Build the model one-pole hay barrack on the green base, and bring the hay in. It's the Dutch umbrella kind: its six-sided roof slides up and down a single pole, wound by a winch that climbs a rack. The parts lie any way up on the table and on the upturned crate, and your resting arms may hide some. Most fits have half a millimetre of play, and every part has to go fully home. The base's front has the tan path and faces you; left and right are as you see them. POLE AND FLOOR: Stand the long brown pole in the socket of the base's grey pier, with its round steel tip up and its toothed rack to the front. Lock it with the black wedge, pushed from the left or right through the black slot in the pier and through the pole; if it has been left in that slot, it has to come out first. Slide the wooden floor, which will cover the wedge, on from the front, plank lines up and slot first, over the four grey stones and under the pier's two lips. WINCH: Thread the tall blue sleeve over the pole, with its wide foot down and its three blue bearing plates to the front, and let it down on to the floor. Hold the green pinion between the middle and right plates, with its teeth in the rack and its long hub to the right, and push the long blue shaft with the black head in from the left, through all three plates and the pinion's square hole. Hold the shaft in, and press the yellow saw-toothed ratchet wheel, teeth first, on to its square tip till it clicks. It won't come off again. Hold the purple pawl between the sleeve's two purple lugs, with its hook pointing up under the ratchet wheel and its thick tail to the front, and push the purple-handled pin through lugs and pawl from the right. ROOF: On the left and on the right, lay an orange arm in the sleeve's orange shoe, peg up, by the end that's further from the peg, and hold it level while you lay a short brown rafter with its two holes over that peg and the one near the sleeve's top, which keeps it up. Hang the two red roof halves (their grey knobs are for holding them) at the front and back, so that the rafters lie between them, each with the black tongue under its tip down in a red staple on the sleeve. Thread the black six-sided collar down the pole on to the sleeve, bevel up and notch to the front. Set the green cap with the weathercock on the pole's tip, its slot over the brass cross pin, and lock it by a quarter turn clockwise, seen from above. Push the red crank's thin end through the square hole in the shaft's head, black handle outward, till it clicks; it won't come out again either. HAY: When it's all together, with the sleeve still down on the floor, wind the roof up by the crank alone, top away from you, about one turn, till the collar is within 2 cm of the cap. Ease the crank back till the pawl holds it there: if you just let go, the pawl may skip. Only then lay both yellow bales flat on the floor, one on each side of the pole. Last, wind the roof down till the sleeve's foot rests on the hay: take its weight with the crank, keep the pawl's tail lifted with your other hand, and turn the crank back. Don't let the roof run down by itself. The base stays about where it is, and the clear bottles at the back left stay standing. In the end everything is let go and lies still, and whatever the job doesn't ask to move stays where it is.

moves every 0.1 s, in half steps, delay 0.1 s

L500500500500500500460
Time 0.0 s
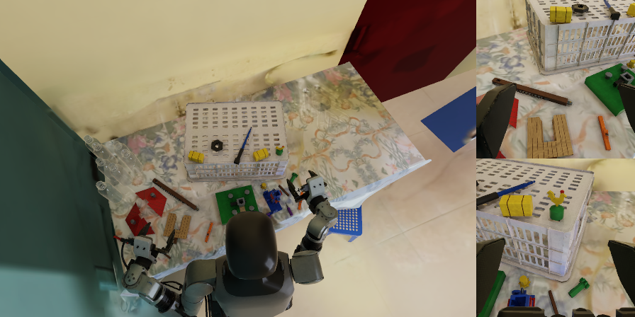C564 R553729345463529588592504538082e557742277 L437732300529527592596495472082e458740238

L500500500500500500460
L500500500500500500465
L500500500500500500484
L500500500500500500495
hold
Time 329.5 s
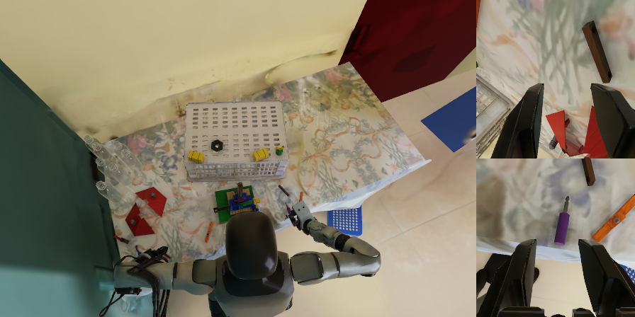C564 R556778321471579555588499548032e590707273 L427779286530584545419547464037e429696261

R505512483493520502500 L438496479489504530500
R502510486493516502500 L443494482492504527500
R500508485496512501500 L443492480489502528500
R500508487496510501500 L441492480489502528500
R500508487495508503500 L439492479489502528500
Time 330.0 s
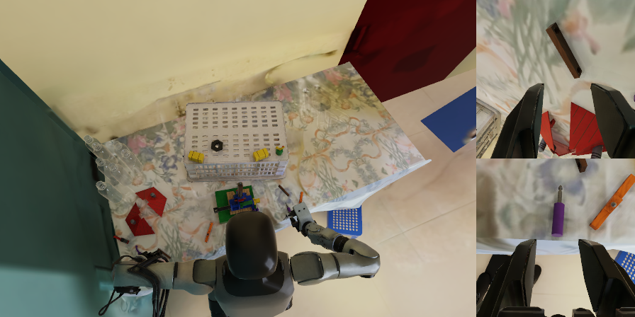C564 R557780320477580555592500538032e590709272 L421779282521591537414535464037e429695261

R500508487495508503500 L445494481492504527500
R500508487496508501500 L443492482491504529500
R500506487496506501500 L448490486494502525500
R497506489 L452490487495502522500
R497504489 L454490488493500521500
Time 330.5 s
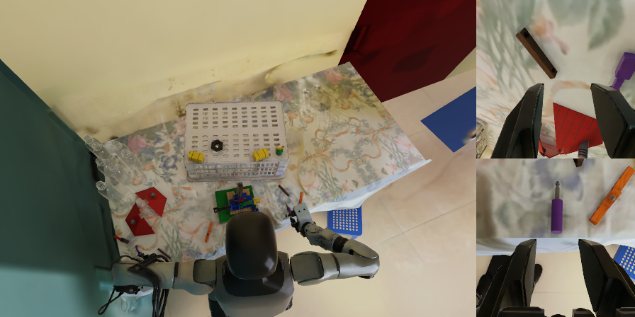C564 R557781319479581555594500535032e590709272 L417780279513594532410525464037e429694262

R499504489 L452490487493502523500
R499504491 L452490487493500523500
R499504491 L455488490495502522500
R499504491 L457488491496502520500
R499504491 L457488491496502520500
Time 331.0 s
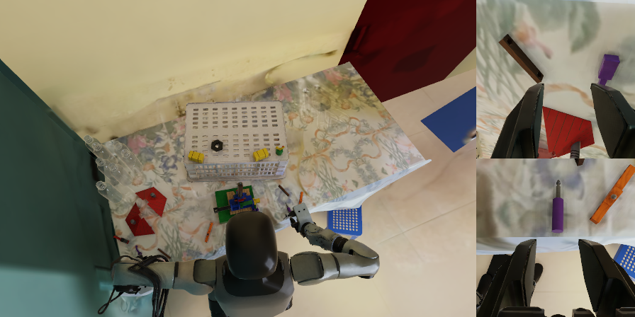C564 R557781319479581555594500534032e590709272 L415781277507596527408517464037e429693262

R499504491 L457488491496500520500
R498502493 L457488489496500520500
R499502496 L459488489497500518500
L459488491498502518500
L459486491498502518500
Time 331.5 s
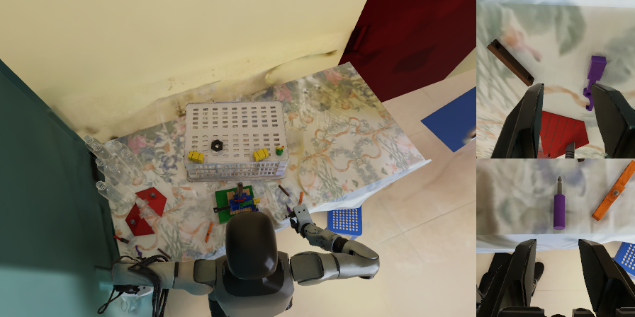C564 R557781318479581555594501534032e590709271 L413781275504597525408513464037e429693262

L457488489496500520500
L459488489496500520500
L457488489496500520500
L459488489496500520500
L461486492497500518500
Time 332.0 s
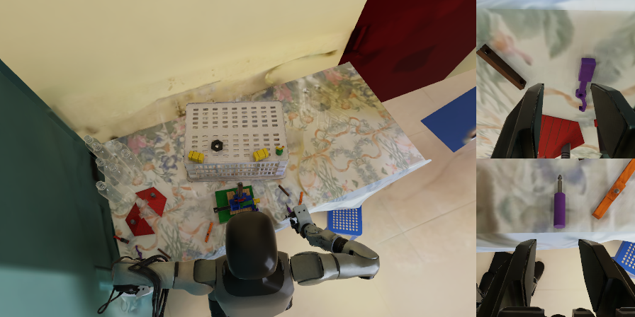C564 R557781318479581554594501534032e590709271 L411781274498598522407507464037e429693262

L464486495498500514500
L466486496500500515500
L465484498500500513500
L465484498500500513500
L466486496500500513500
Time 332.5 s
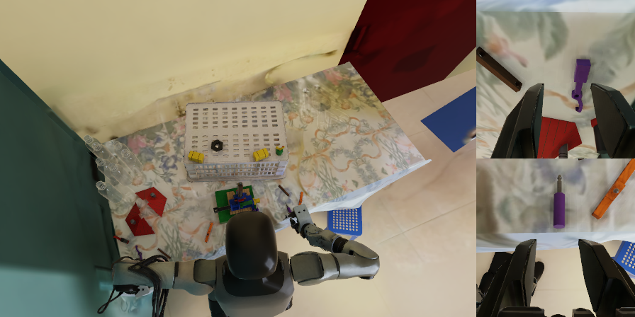C564 R557781318480581554594501534032e590709271 L411782273497598521407505464037e429693262

L465484498500500513500
L465484499500500515500
L465486498500500513500
L465486498500500513500
L465486499500500513500
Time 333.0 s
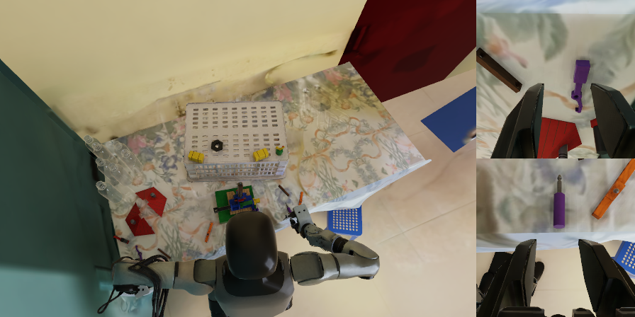C564 R557781318480581554594501534032e590709271 L411781273497598521407505464037e429693262

L465486499500500513500
L465486499500500513500
L465486499502500513500
L466486500502500513500
L466486502502502513500
L467486498500500513500
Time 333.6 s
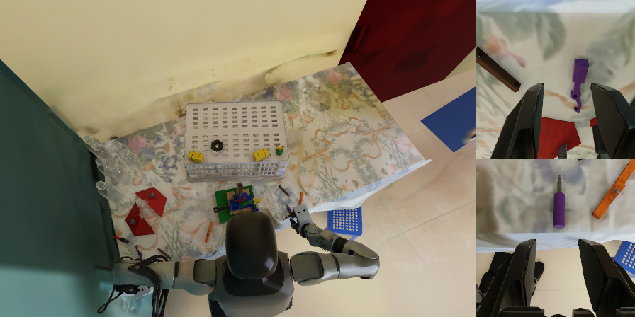C564 R557781318480581554594501534032e590711272 L410781273497598521407505464037e429693262

L467486498500500513500
R499510510502502501500e497514503 L467486498500500513500
R497534529502504501500e486540510 L467486498500500513500
R493554542501504498500e475562521 L467486498500500513500
R496556532497502495500e475554521 L469486499500500513500
R506534514496500492500e486528512 L469486499501500511500
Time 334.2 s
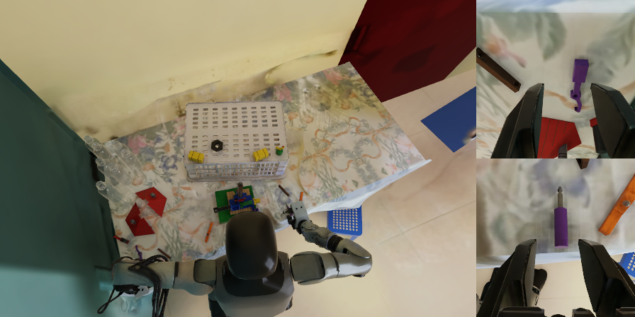C564 R555788325480580556595503530032e587716273 L411781273497598521407505464037e429693262

R510514501498498493500 L469486499501500511500
R504504499 L465486498500500513500
L465486498500500513500
L465484499500500513500
L465486499500500513500
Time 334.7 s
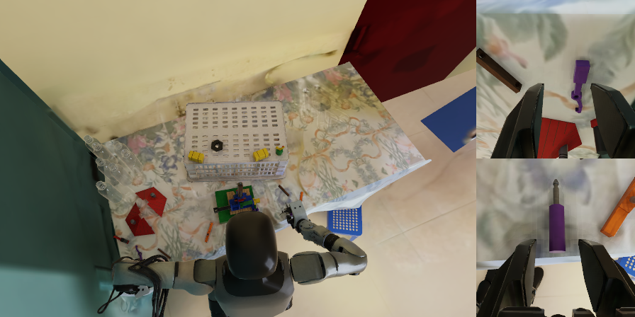C564 R556790324482581555595501531032e586719274 L411781273497598521407505464037e429693262

L465486499500500513500
L465484499502500513500
L466486500502500513500
L466486502502500513500
L467486498500500513500
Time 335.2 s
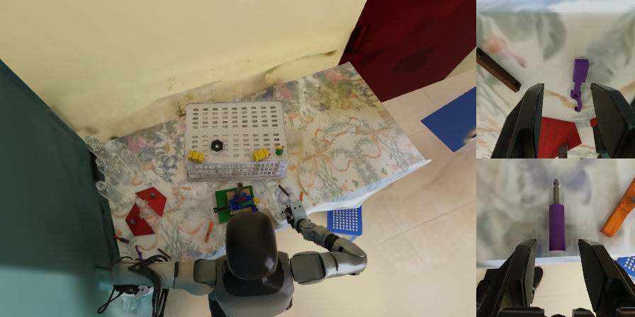C564 R556790325482581555595500531032e586719274 L411781273497598521407505464037e429693262

L467486498500500513500
L467486498500500513500
L467486498500500513500
L469486499500500513500
L469486499501500511500
L473488498501500509500
L475490499500500508500
L476490497500498508500
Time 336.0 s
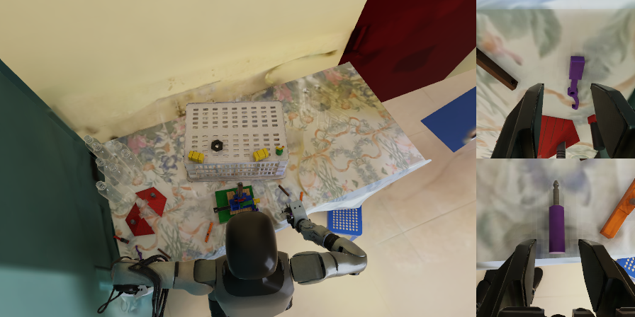C564 R556790325482581555595500531032e586719274 L410781273496598521407504464037e429693262

L475490499500498508500
L477490501501500509500
L475490501501500509500
L477490501501500509500
L477490501501500509500
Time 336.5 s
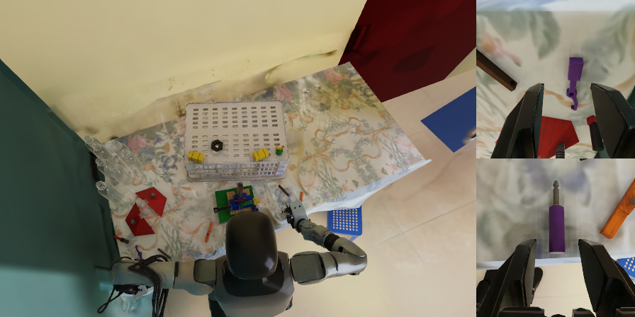C564 R556790325482581555595500531032e586719274 L409781273496598521407504464037e429693262

L477490501501500509500
L477490499501500509500
L477490499500498508500
L477490499500498508500
L480490498500498508500
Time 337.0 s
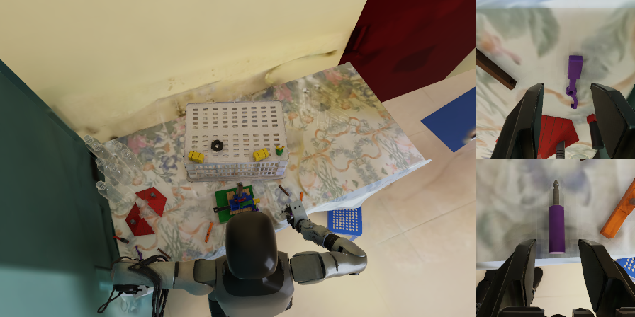C564 R556790325482581555595500531032e586719274 L409781273496598520407503464037e429693262

L479490502501500509500
L479490502501500509500
L479490502501500509500
L479490502501500509500
L479490500502500507500
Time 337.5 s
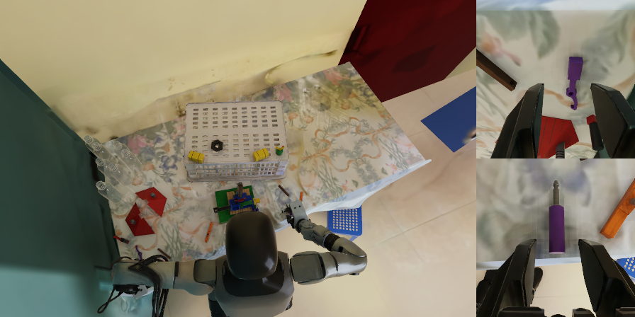C564 R556790325482581555595500531032e586719274 L409781273496598521407503464037e429693262

L479490500500500506500
R500500500500500500468 L477490499500498508500
R500500500500500500468 L477490499500498508500
R500500500500500500482 L477490501501500509500
R500500500500500500490 L477490501501500509500
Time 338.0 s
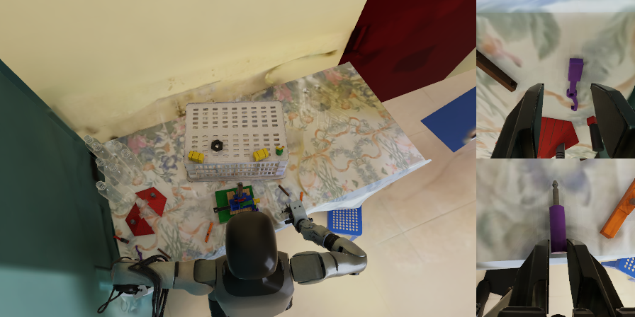C564 R556790325482581555595500531011e586719274 L409781273496598520407504464037e429693262

R500500500500500500490 L477490501501500509500
R500500500500500500490 L477490501501500509500
L477490501501500509500
L477490501501500509500
L477490499501498509500
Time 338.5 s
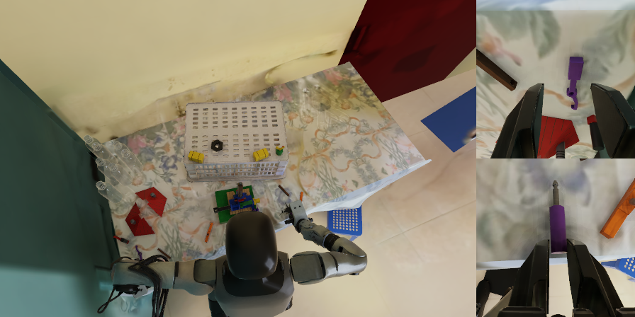C564 R556790325482581555595500531011e586719274 L409781273496598521407503464037e429693262

L477490499501498509500
L482492498500498506500
L484494499
L484494499
L484494499500500506500
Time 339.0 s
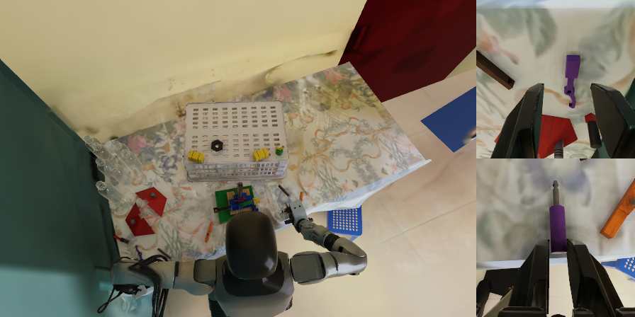C564 R556790325482581555595500531011e586719274 L408780273494598521407502464037e429692262

L487494500
L487494502
L487494500
L487494500
L487494500
L487494500
L487494500
L487494500
L487494500
L490494499
L490496499
L490496499
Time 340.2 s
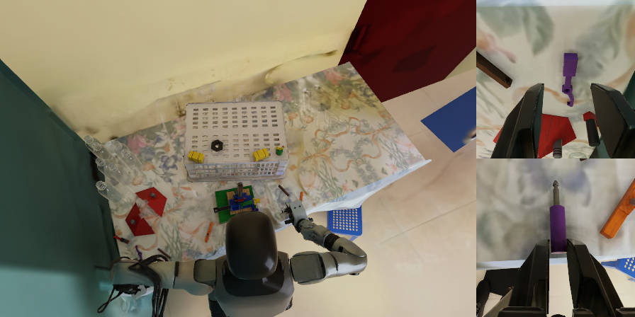C564 R556790325482581555595500531011e586719274 L408780273494598521407502465037e429692262

L492496500
L492496500
L492496500
L492496500
L492496500
L492496500
L492498500
L492498500
L492498500
L494498498
L494498498
L496498499
L496498501
L496498499
hold
L496498501
hold
hold
L496498501
L496498501
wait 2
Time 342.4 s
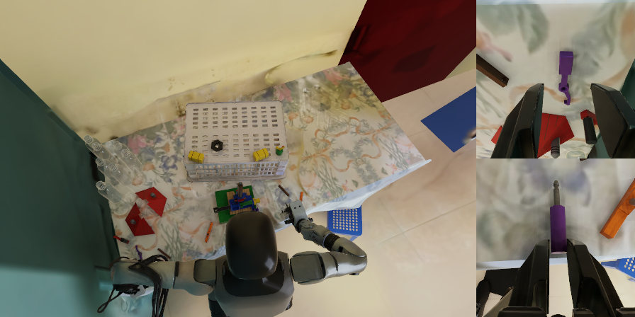C564 R556790325482581555595500531011e586719274 L407780273492597521407500464037e429694261

hold
L497512503e497512495
L495544509498502499500e491544487
L495570511e491572481
L492562512496504501500e495566484
L487530507496504505500e500534494
L489506507
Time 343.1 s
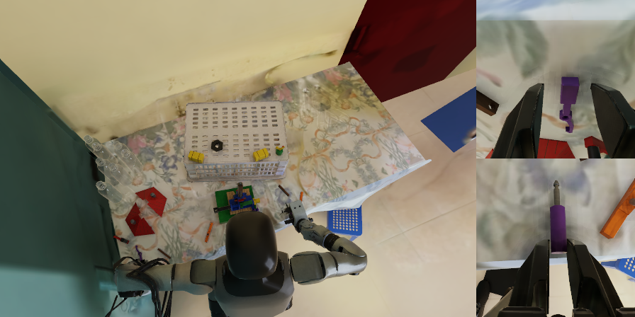C564 R556790325482581555595500531011e586719274 L406791273493598519407500464037e428702259

L498500508
hold
hold
hold
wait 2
L502500501501500498463
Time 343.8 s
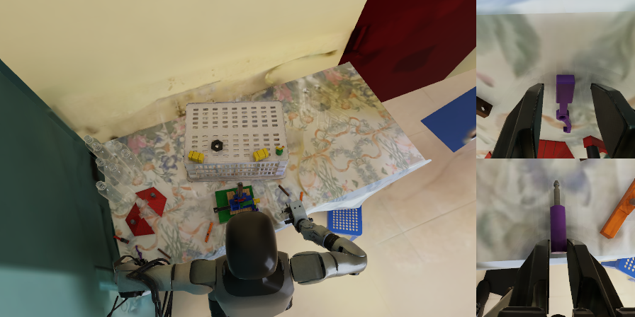C564 R556790325482581555595500531011e586719274 L406791274492598519406499465037e428703259

L502500501501500498463
L500500500500500500478
L500500500500500500488
L500500500500500500488
L500500500500500500488
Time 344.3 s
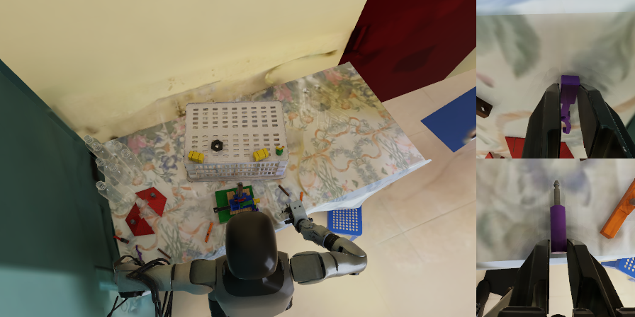C564 R556790325482581555595500531011e586719274 L406791274492598519406499465013e428702259

L500500500
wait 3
R500488500 L502488501
R500476500 L502476501
R498468499 L505470504
R498472499 L506474502
R489478503501494503490 L513476498502494488490
R481482507504486501490 L521476494502490480490
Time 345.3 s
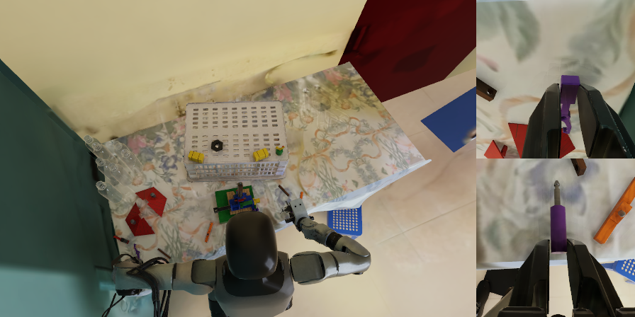C564 R555785325480581556594500533011e587716275 L406785275493598520406500466013e428698260

R480484511506480500490 L524476491501488475490
R480488511507478498490 L526480496501488475490
R484494505507478498490 L529480503503488478490
R482496505507478498490 L525480506502488480490
R483496507507480498490 L526478510504488480490
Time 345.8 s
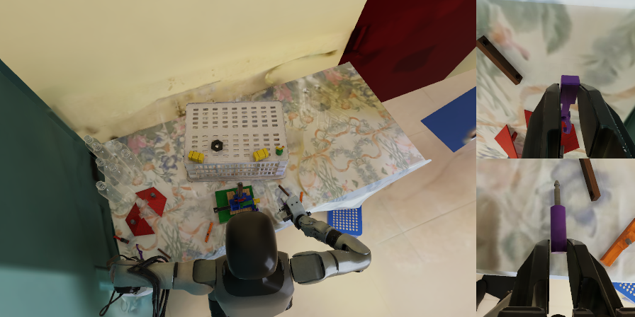C564 R550782328472578556588498547011e587715276 L410780275507597522410516459013e429694261

R489496507504488499490 L522488505503492484490
R491498503503488499490 L520488510504492487490
R491498503503488499490 L521488515504492487490
R490498505505484497490 L524484516503492484490
R491500503505484497490 L527482521505492485490
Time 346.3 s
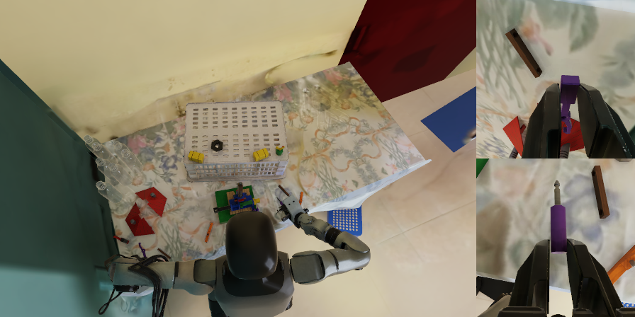C564 R548781329466576555583496556011e587715278 L415777277517596523415526455013e429692262

R489498503504484499490 L528482525507492485490
R489498503504488499490 L525484522506492487490
R491498503503488499490 L525486522506494487490
R492498504503488499490 L526484523506494487490
R493498502503488499490 L528484523507494485490
